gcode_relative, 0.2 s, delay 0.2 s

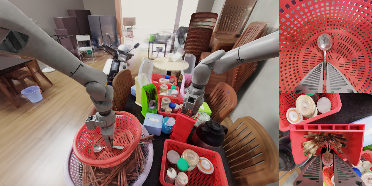R 569 -288 201, 8 -7 -99, 57 82 -1, 35. L 387 186 135, -13 0 -99, 99 2 -13, 8. Base. Camera 53 25 746, 81 1 -58, 1 -100 1

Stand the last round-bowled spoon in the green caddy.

T1 G91 G1 X0.3 Y-0.4 Z0.1 A0.0 B0.0 C0.0 S50.1
T2 G91 G1 X0.3 Y-1.1 Z9.3 A-0.2 B-0.1 C-0.3 S0.0
